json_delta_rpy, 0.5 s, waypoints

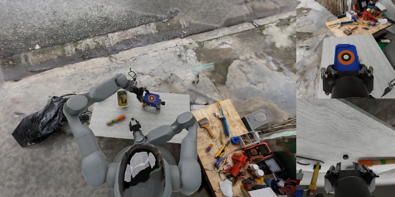R 386 135 276, 69 33 -64, -43 90 0, 40. L 543 14 427, -6 -67 -74, -99 12 -2, 81. Camera 61 -6 1553, 39 2 -92, 8 -100 1

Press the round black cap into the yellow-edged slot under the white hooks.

{"right": {"position": {"x": 18.4, "y": 5.6, "z": -29.9}, "rotation": {"roll": 0.0, "pitch": -0.1, "yaw": -0.4}}, "left": {"position": {"x": 0.2, "y": -0.2, "z": 0.0}, "rotation": {"roll": -0.1, "pitch": -0.1, "yaw": 0.0}, "grip": 0.41}}
